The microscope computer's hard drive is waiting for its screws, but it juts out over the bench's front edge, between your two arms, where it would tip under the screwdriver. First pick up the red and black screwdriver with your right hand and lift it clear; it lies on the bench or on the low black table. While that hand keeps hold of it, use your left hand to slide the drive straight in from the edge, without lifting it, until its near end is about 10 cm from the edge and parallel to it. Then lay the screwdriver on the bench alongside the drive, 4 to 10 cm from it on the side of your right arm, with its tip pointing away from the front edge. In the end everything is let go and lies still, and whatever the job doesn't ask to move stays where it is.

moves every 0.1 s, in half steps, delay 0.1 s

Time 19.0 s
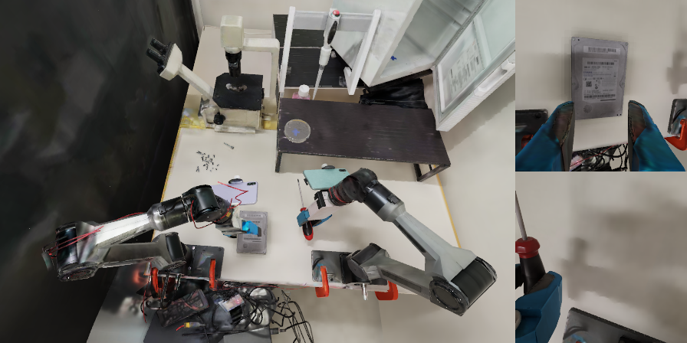C562 R543709310481598504597518518029 L494704301528595511596472502064

R463498471483524511490 L453480560518488493500
R465498473484522510490 L454484553516490496500
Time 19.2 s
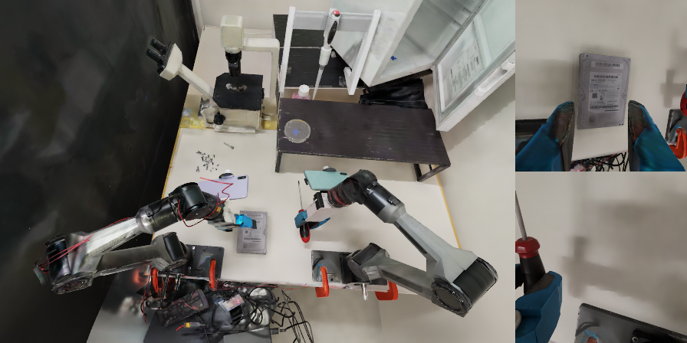C562 R541709308478598502597521511029 L490702306531594516595468504064

R468498473484518510490 L459488549514492497500
R470498476487516510490 L463492542516494499500
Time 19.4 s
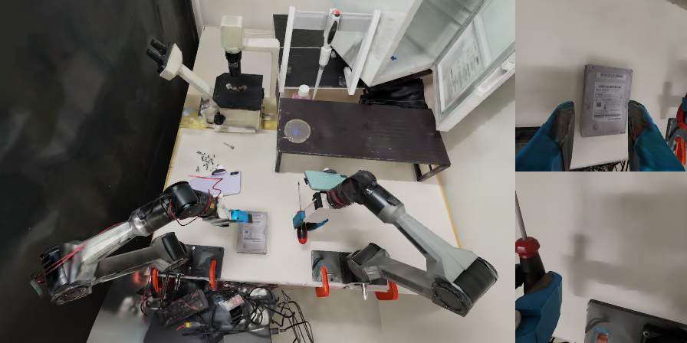C562 R539708307477597500597523506029 L487701311531593521594467506064

R478498480490512507490 L476494527510496499500
R480500483491510506490 L481494521509496497500
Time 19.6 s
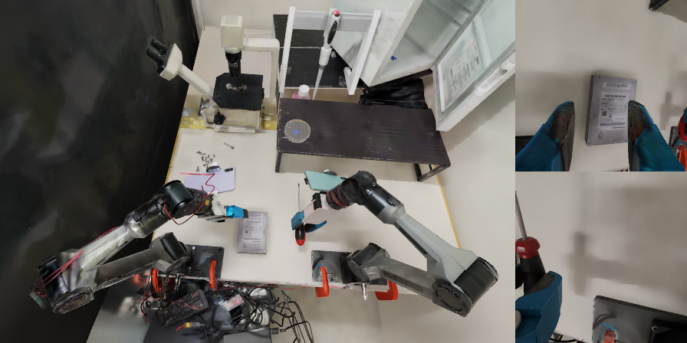C562 R538708306475597499597525502029 L484701314531592524594467507064

R482500484491510506490 L480494522508496500500
R482500487491508506490 L483494520508496500500
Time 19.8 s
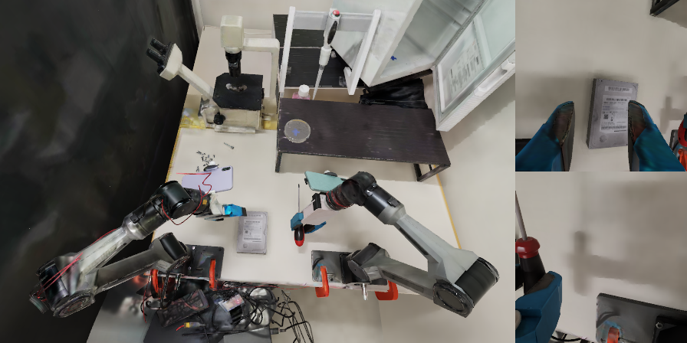C562 R537708305475597499597525500029 L483700315531592526594466508064

R482500487491508506490 L486494517507496499500
R482500487491506506490 L483494520507496499500
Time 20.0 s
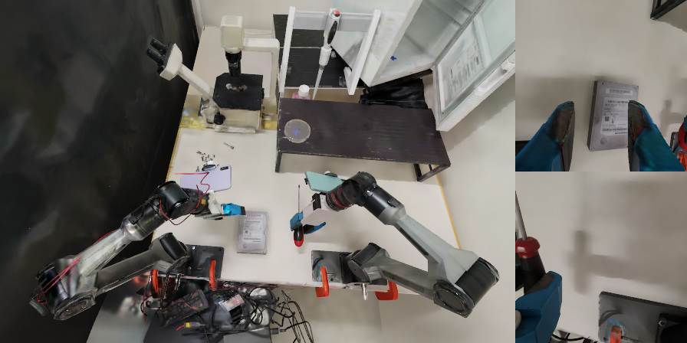C562 R537708305474597499597526498029 L482700316531591527594466509064

R482500487491508506490 L480494520508496500500
R482500487491508506490 L483494517508498500500
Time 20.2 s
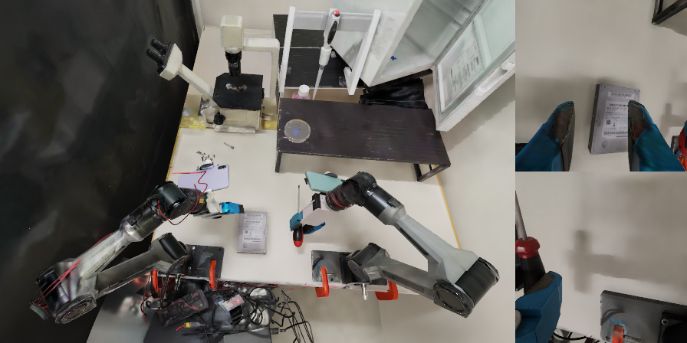C562 R536707305474596498596526497029 L481700317530591529593466510064

R485500487493506504490 L489496511506498500500
R486502489493504504490 L493496510
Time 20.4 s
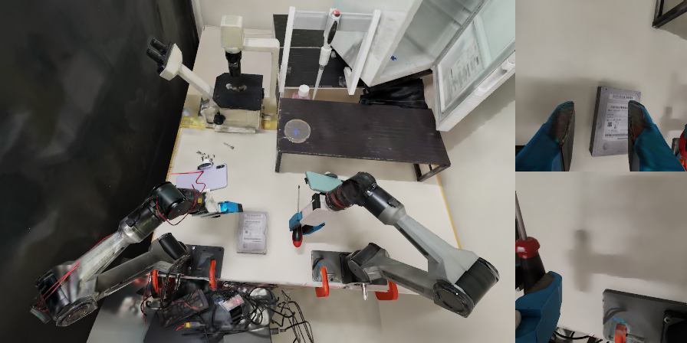C562 R536707304473596498596527495029 L480700318530590530593465510064

R487502490496504504490 L494496508
R487502490496504504490 L494496508
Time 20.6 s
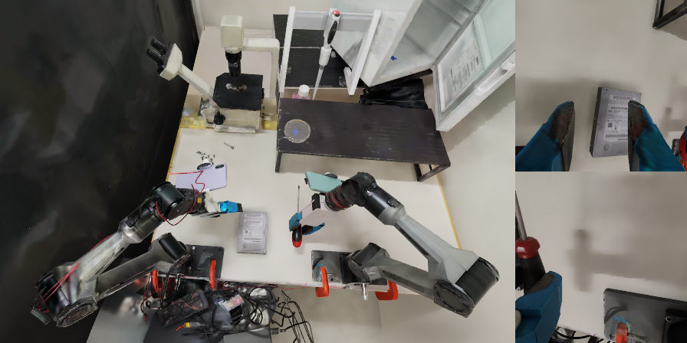C562 R535707304473596498596527495029 L480700318530590530593465510064

R487502490496504504490 L496494507
R489500494 L496494507
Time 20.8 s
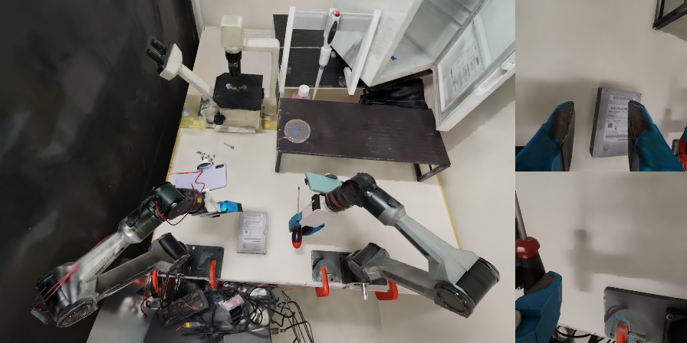C562 R535707303473596497596527494029 L480700318530590530593465511064

R492500500 L496496504
R496500501 L497496506
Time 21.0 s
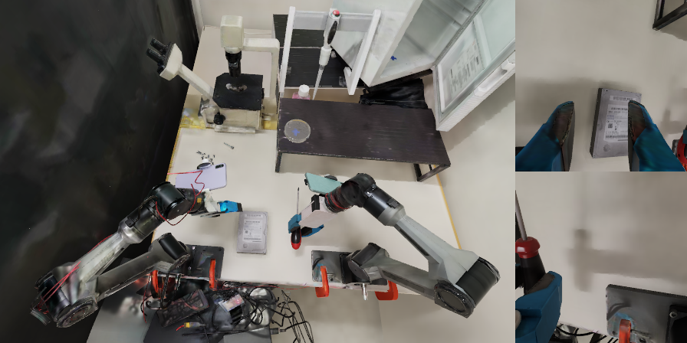C562 R534707303472596496596528493029 L480700319530590531593465510064

L497498503
hold
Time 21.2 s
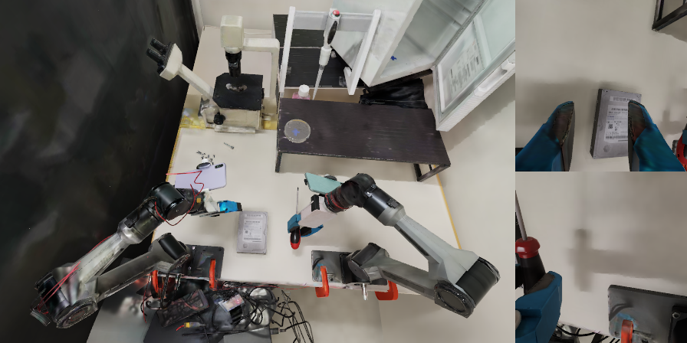C562 R534707303471596497596528493029 L479700319530590531593465510064

hold
hold
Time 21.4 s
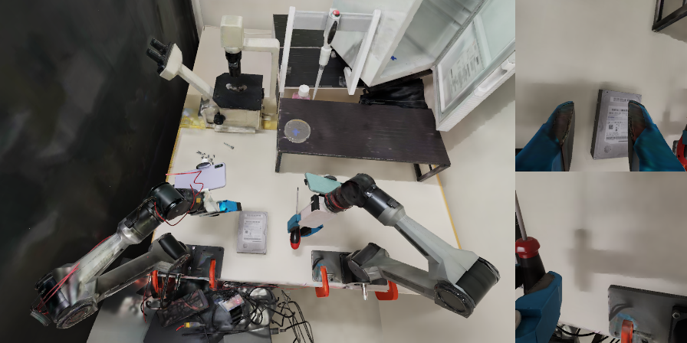C562 R534707303471596497596528493029 L479700319530590532593465510064

hold
R499518499493498493490
R497534494486496486490
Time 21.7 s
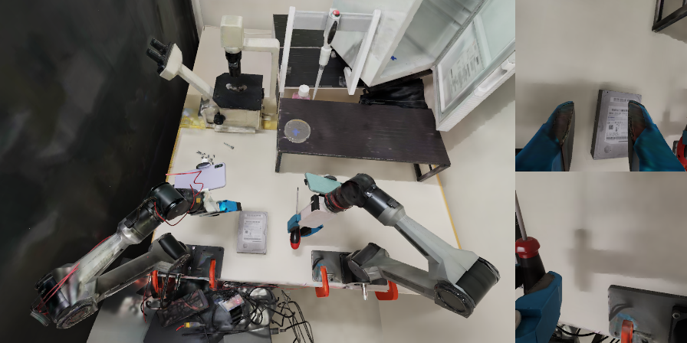C562 R534707303471596496596528493029 L479700319530590532593465510064

R497548494483496480490
R497552500483496480490
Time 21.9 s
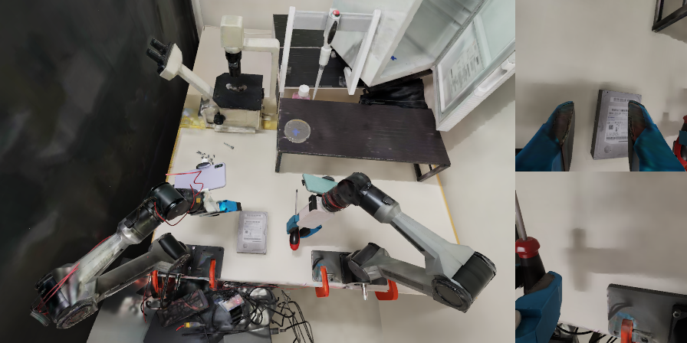C562 R534710302475596492597525493029 L479700319530590532593465510064

R499546504489496483490
R500532506493496487490
